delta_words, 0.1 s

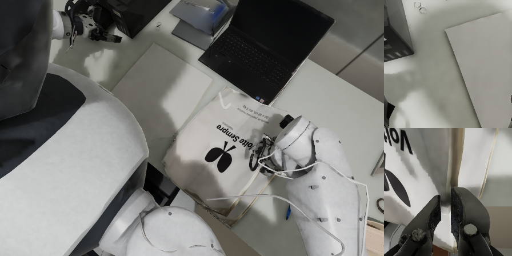R 215 665 106, -3 100 4, 75 5 -66, 9. L -275 634 574, 65 57 50, 61 -1 -79, 120. Camera 843, 0 95 31, 100 0 0

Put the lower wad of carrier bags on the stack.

R right 33 down 38 near 31 tipnear 2 cw 2 tipright 1 close 9
